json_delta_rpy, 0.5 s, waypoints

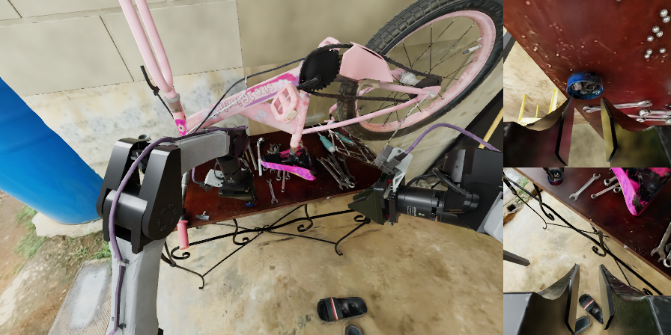R 344 -194 150, 50 76 -42, 83 -55 0, 23. L 422 85 33, 1 -8 -100, 100 4 0, 31. Camera 54 -2 558, 68 14 -72, 13 -99 -7

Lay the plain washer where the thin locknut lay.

{"right": {"position": {"x": -0.1, "y": 0.1, "z": 0.0}, "rotation": {"roll": -0.1, "pitch": 0.1, "yaw": 0.0}}, "left": {"position": {"x": -45.0, "y": 17.1, "z": 46.1}, "rotation": {"roll": 15.9, "pitch": 1.1, "yaw": -12.2}, "grip": 0.37}}
